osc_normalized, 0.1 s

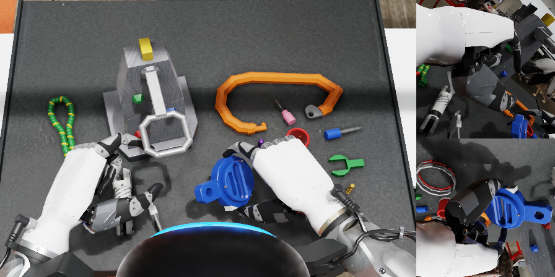R 295 -49 85, 20 64 -74, 85 26 46, 71, tips 6 56 185, -4 144 181, -14 82 116, -32 84 115, -51 89 116. L 280 64 170, 33 -92 -21, -87 -21 -45, 41, tips -2 -68 185, -12 -127 180, -21 -81 116, -38 -83 114, -56 -87 113. Camera 2 17 861, 42 -3 -91, -1 -100 3

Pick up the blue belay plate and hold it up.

[0.003, 0.006, 0.007, 0.032, -0.006, -0.014, 0.48, 0.000, 0.000, 0.000, 0.000, 0.000, 0.000, 0.000, 0.000, 0.000, 0.000, 0.000, 0.000, 0.000, 0.000, 0.000, -0.012, -0.033, -0.032, 0.021, -0.015, -0.014, 0.06, 0.000, 0.000, 0.000, 0.000, 0.000, 0.000, 0.000, 0.000, 0.000, 0.000, 0.000, 0.000, 0.000, 0.000, 0.000]
